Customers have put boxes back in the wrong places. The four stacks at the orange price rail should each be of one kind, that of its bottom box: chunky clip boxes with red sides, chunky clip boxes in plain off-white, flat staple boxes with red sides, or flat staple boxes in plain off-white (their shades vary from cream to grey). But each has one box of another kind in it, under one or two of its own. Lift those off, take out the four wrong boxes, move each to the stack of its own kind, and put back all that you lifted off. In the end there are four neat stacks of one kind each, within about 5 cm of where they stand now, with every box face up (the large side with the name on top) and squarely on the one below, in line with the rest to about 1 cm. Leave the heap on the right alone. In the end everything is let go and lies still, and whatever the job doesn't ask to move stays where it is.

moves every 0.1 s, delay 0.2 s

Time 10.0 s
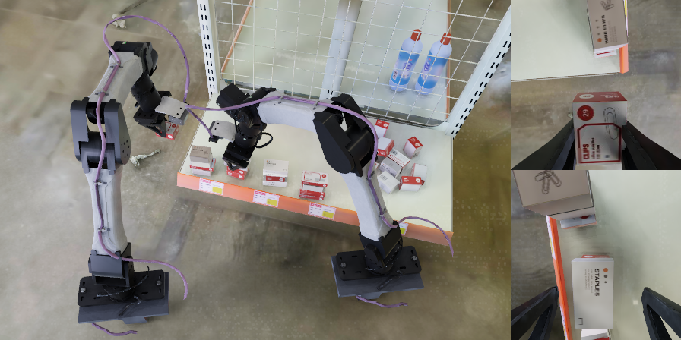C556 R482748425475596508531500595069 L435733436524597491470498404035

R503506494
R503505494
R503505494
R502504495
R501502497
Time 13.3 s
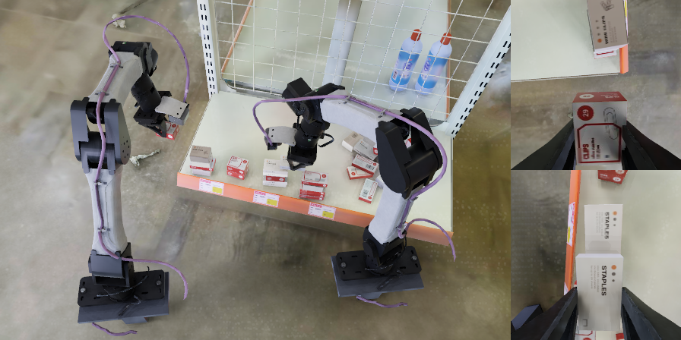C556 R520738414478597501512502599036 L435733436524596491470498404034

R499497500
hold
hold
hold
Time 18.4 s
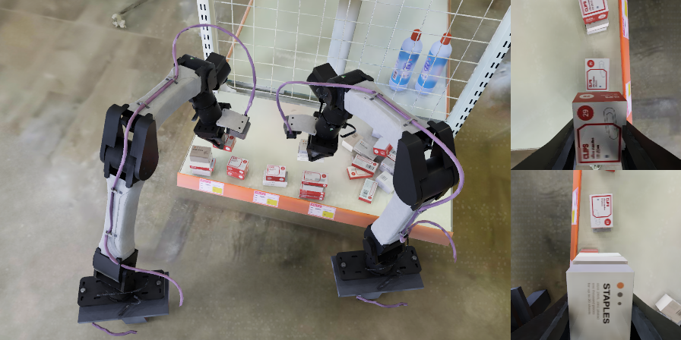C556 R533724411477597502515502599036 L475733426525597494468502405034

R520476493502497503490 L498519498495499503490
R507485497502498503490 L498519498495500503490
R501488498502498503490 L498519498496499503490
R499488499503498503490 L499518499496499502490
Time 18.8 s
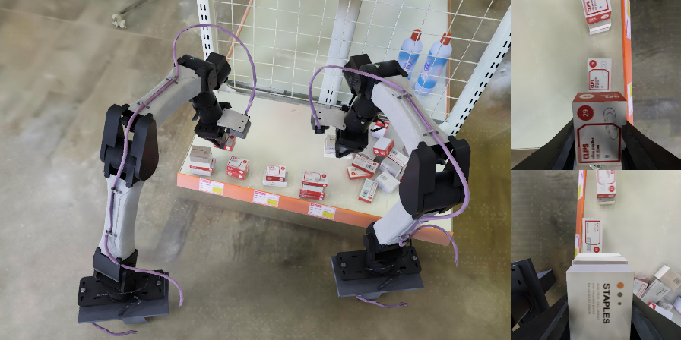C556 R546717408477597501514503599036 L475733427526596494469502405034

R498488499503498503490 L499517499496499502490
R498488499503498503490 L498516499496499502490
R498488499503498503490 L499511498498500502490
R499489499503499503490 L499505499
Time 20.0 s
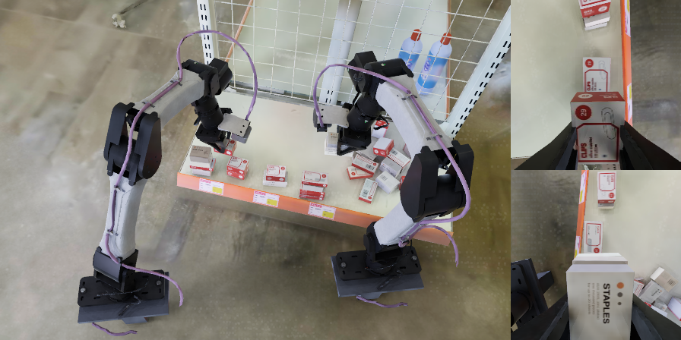C556 R546714408474597503512500599036 L475738426524597491469498405032

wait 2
L505504499
L510509499501500500490
L519520499502499499490
L526530498
L524532499
L518529502
L508523503
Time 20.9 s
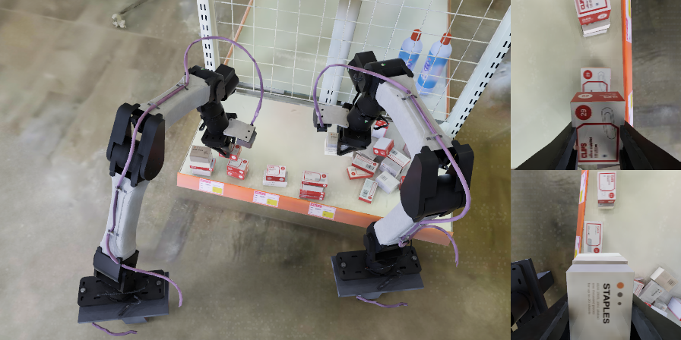C556 R546714408474597503512500599036 L479742424524597491469499405032

L502518501500499500490
L500513501
L500511500499500501490
L500509500
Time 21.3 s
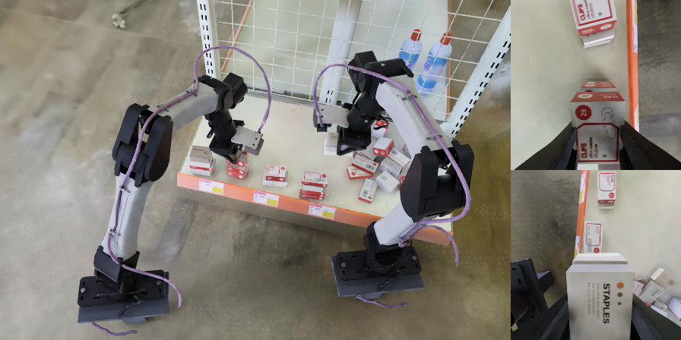C556 R546714408474597503512500599036 L482747424524597491469499405032

L499509499
L499509500
L499509500
L500509500
L500509500
L500508500499500501533
L499504500499500501533
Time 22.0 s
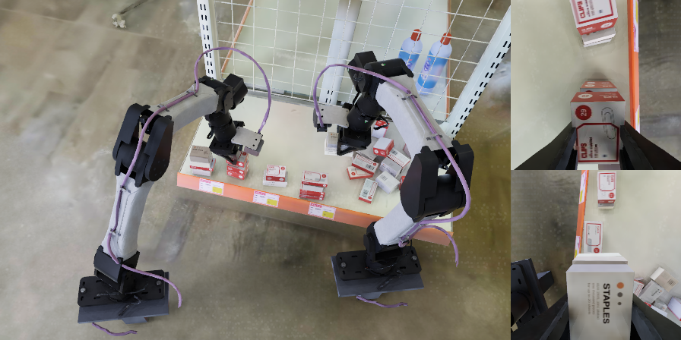C556 R546714408474597503512500599036 L482749424524597491469499405032

L499491499500500500529
L499480499
L510472494500499500500
L520466490498498501500
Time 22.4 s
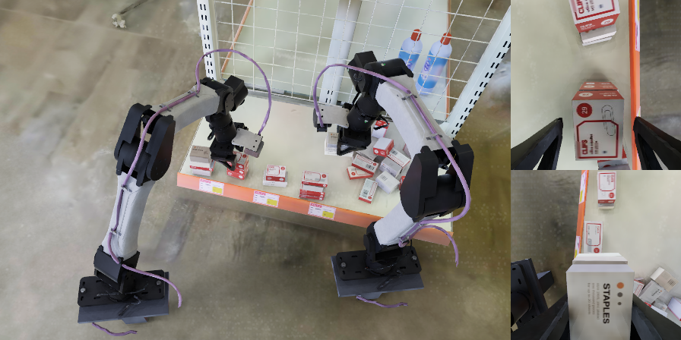C556 R546714408474597503512501599036 L482750424523597490469498405063

L539472486499489501500
L556484481499482501500
L557500481498478501521
L554508488499477500521
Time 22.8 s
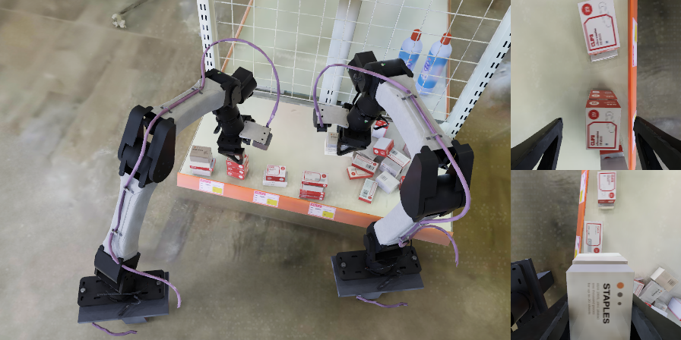C556 R546714408474597503512501599036 L490741423524597493473500404064

L536506496500485500511
L524500501502493499500
L512495505503497498500
L506493505503499498500
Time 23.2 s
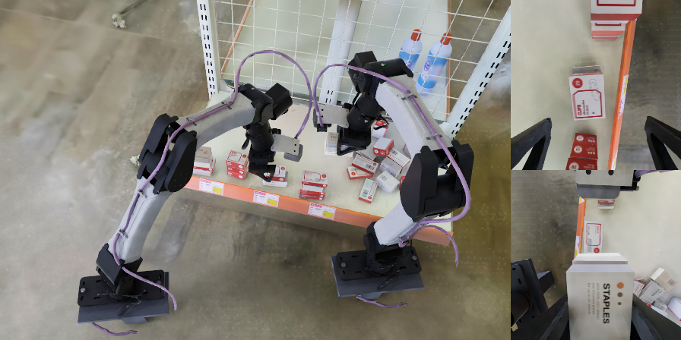C556 R546714408474597503512501599036 L506745414522597492486496401084

L504493506503499498500
L504494505503499498500
L504494505
L503494504
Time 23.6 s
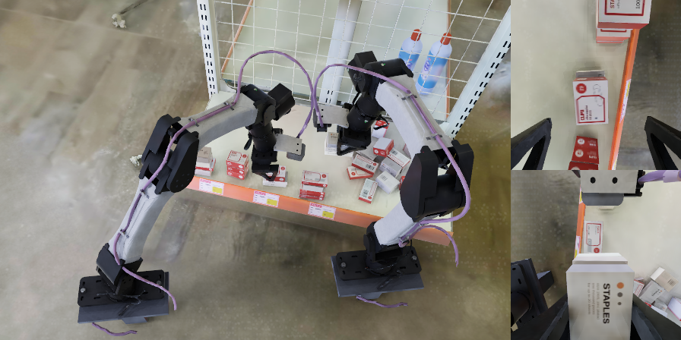C556 R546714408474597503512501599036 L507745415522597493488496401084

L502494504
L502494503
L502494502
L502494501
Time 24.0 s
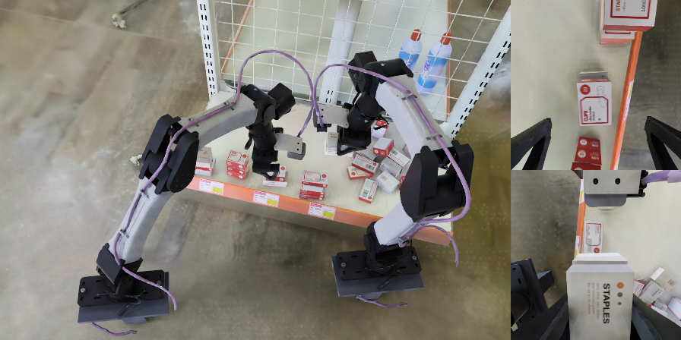C556 R546714408474597503512501599036 L508745416523597495488498401084

L502494501
L501495501
L501495501
L500496501
L500496500
L500497500
L500497500
L500497500
L500497500
L500497500
L500498500
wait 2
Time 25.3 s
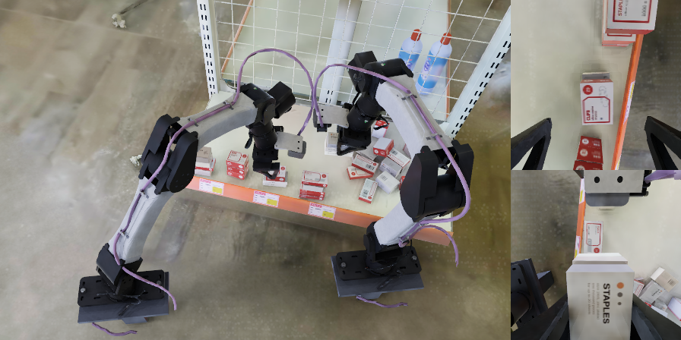C556 R546714408474597502512501599036 L508744416524597496488499401084

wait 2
L501509499
L501516499499499501500
L503527500
L504536501499498501500
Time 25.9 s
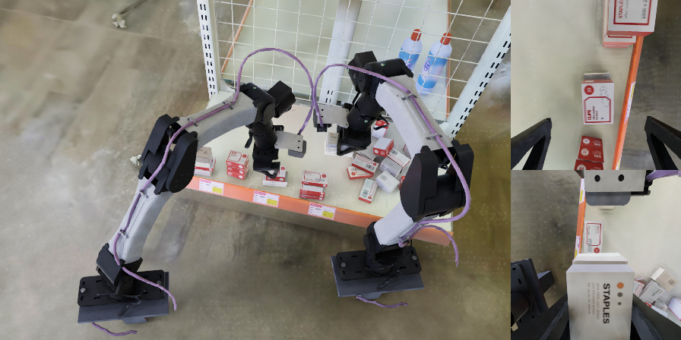C556 R546714408474597502512501599036 L509744417525597497488500401084

L504537501499499500500
L503536501
L501531499
L500528497497500503500
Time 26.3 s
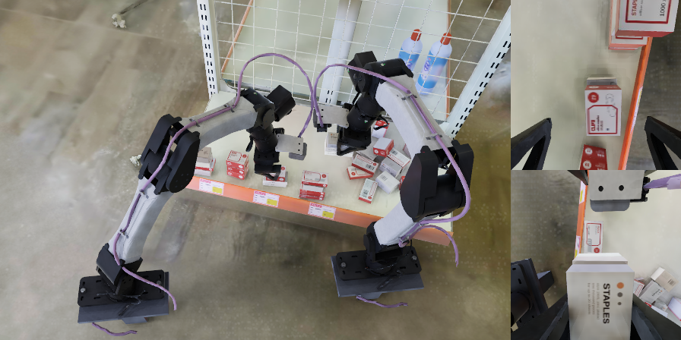C556 R546714408474597502512501599036 L510748418526596499489501401084

L496529494496500504480
L495527492495500505480
L495527492495500505489
L495525492495500505500
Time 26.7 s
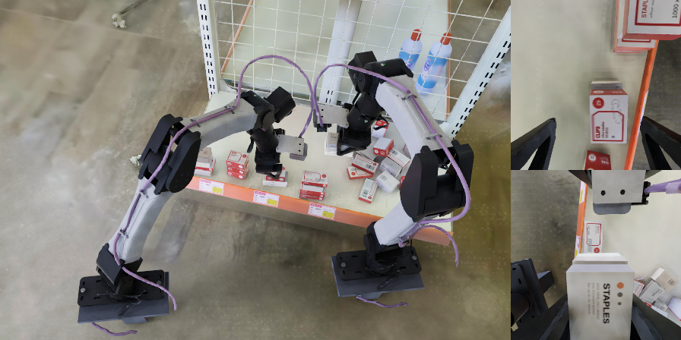C556 R546714408474597502512501599036 L510749419528596500489503401070

L495525493495500505500
L495525493495500505500
L495525493495500505500
L495525493495500505500
L495523493495500505500
L496517494496500504500
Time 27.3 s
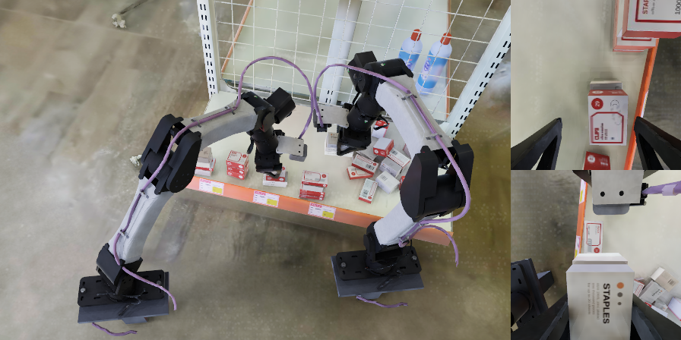C556 R546714408474597502512501599036 L510751418527596499489502401065

L497508496
L498501498
hold
hold
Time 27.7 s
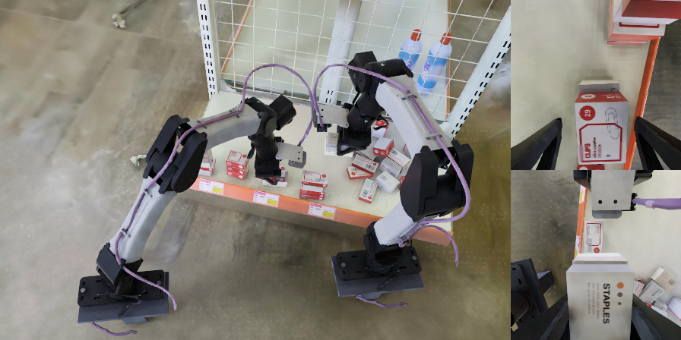C556 R546714408474597502512501599036 L509756417524597496489498401065

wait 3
L500498501501500499472
L500498501501500499472
L501497501501500499460
L503494503502500498463
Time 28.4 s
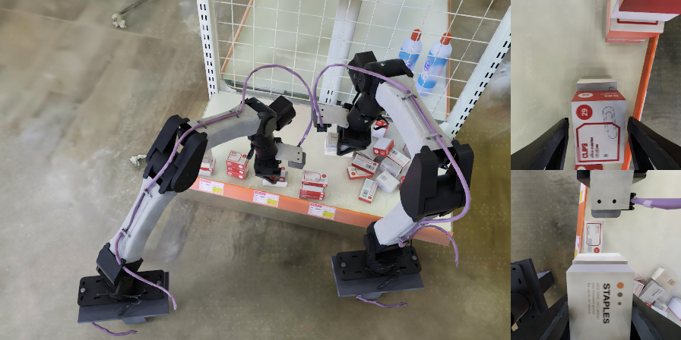C556 R546714408474597502512501599036 L509757416523597495489497401045

L503480504502500497465
L503468505503500497465
L491448506502501498465
L479431506501503499490
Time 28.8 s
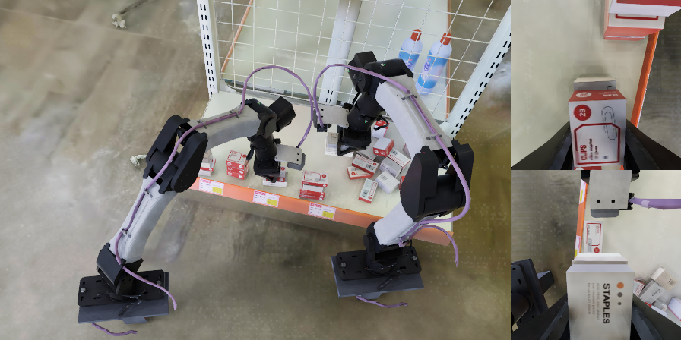C556 R546714408474597502512501599036 L508756416522597494489496401036

L463424505500509499490
L448425506499514499490
L435449508499519499490
L430471508499523498490
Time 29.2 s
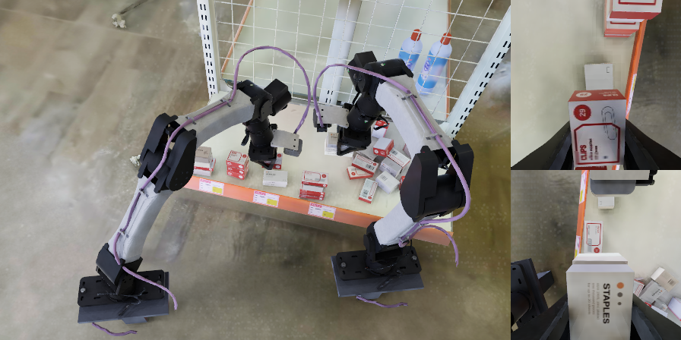C556 R546714408474597502512501599036 L503741419522597495487498401036

L437489509500522497490
L446497511501520496490
L467501508500513496490
L483502503499507497490
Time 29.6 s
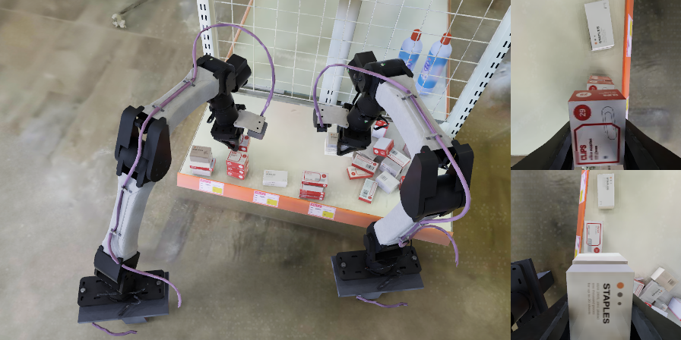C556 R546714408474597502512501599036 L481733425521597493474498403036

L496498499499504496490
L502497496499503496490
L504496496499503496490
L504495496500503496490
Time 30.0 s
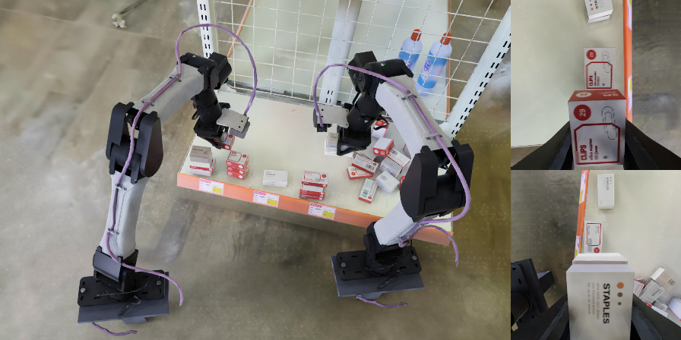C556 R546714408474597502512501599036 L473735428520598491470498405036

L504494496500502496490
L504494496500502496490
L504492497500502497490
L503492498501502497490
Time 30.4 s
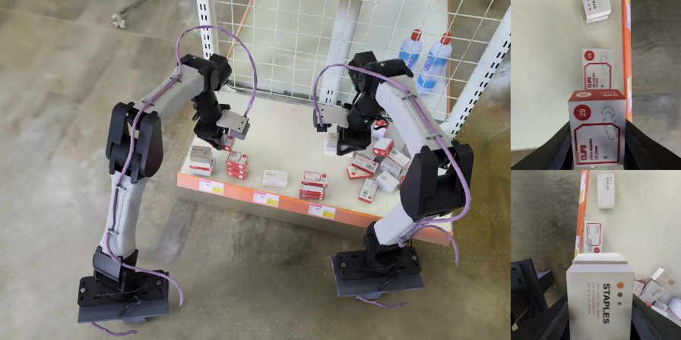C556 R546714408474597502512501599036 L473736427521597490469497405036

L502494499
L500496500
hold
hold
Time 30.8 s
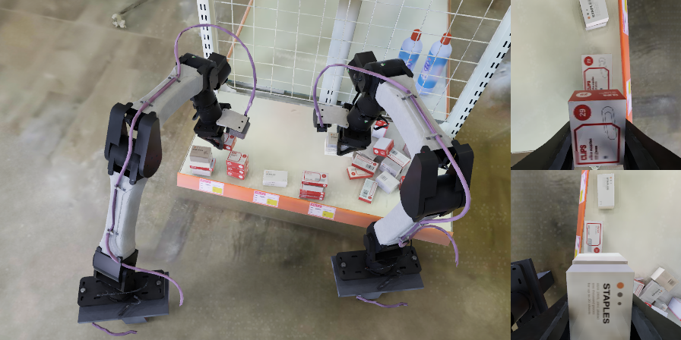C556 R546714408474597502512501599036 L474734427524597491467499406036

hold
L506505498
L513509495500499501490
L521518494500497500490
L528527493500494500490
L522527497501494500490
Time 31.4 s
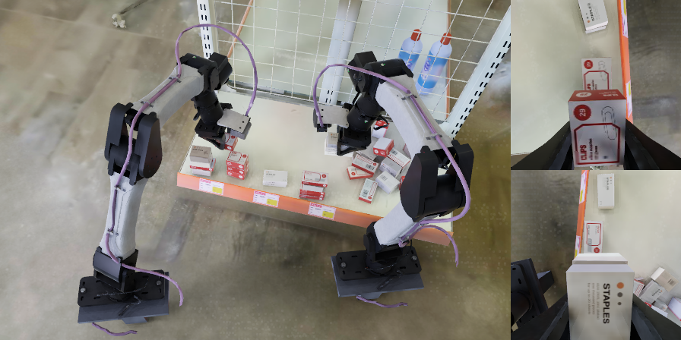C556 R546714408474597502512501599036 L476735426524597491466499406036

L514523503502494500490
L505517506501495500490
L500513506501496501490
L498510504500497501490
